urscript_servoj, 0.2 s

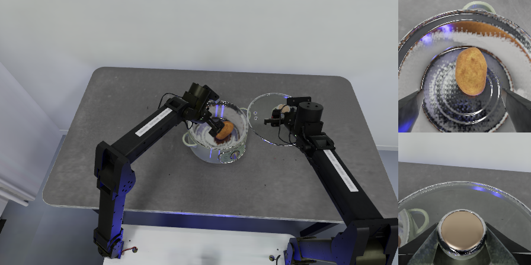R joints 7 79 64 -12 0 -1, 442 -257 253, 87 10 -48, 11 -99 0, 45. L joints -31 116 108 -43 8 12, 439 -10 182, 42 -45 -79, -74 -68 0, 87. Camera -95 10 915, 54 3 -84, 5 -100 0
servoj([0.1171, 1.3841, 1.1196, -0.2037, 0.0044, -0.0199]) # right
rq_move(126) # right
servoj([-0.5465, 2.0299, 1.8813, -0.7500, 0.1312, 0.2063]) # left
rq_move(3) # left

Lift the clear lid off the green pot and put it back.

servoj([0.2011, 1.3981, 1.1345, -0.2322, 0.0146, -0.0226]) # right
rq_move(255) # right
servoj([-0.4947, 1.7702, 1.5617, -0.6826, 0.0682, 0.1208]) # left
rq_move(0) # left
